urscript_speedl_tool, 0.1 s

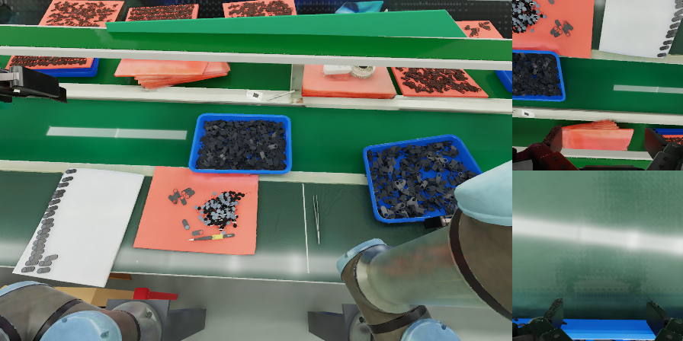R 526 732 201, -1 99 15, -100 0 -7, 87. L -371 322 309, 0 87 50, -100 0 -1, 87. Camera 755, -1 89 46, 100 1 0

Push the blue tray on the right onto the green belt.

speedl(in_tool([-0.094, 0.045, 0.012, 0.01, -0.16, 0.16]), a=5) # right
rq_move(0) # right
speedl(in_tool([0.000, 0.000, 0.000, 0.00, 0.00, 0.00]), a=5) # left
rq_move(0) # left
